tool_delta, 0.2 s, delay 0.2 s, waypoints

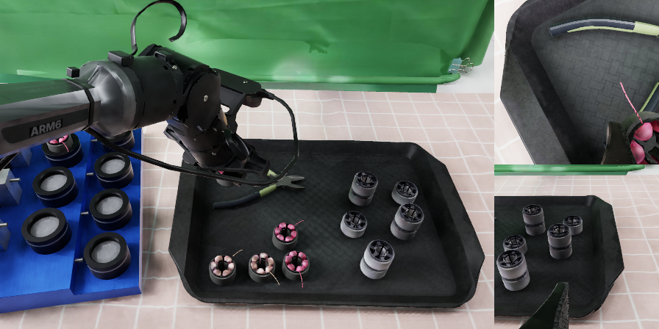R 322 383 158, -2 31 95, 100 0 2, 100. L -17 433 396, 20 91 36, 88 0 -48, 35. Camera 521, 2 73 68, 100 -2 0

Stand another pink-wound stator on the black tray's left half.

R500500500 L516597540494501515489
